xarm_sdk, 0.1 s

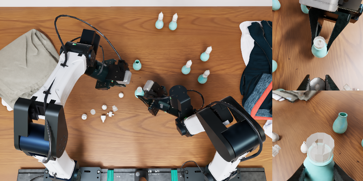R 305 6 69, 47 80 -37, 86 -51 -1, 27. L 320 71 147, -8 -67 -73, -98 19 -7, 19. Camera 24 30 908, 33 -1 -94, 0 -100 1
right.set_servo_cartesian([305.4, 6.1, 68.5, -178.3, -68.5, 57.8])
right.set_gripper_position(236)
left.set_servo_cartesian([319.7, 70.7, 147.1, -174.9, -42.5, -104.6])
left.set_gripper_position(165)

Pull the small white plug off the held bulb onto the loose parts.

right.set_gripper_position(147)
left.set_servo_cartesian([318.6, 98.0, 101.0, -179.2, -34.8, -101.4])
left.set_gripper_position(45)
